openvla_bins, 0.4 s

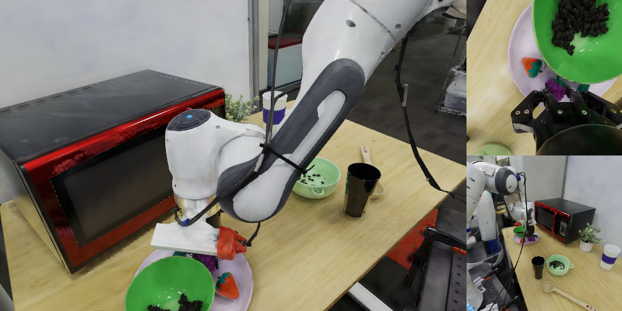R -58 230 653, 2 84 55, -99 -7 15, 44. Camera 565, -2 -84 -54

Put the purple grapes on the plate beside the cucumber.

128 128 129 127 128 128 174
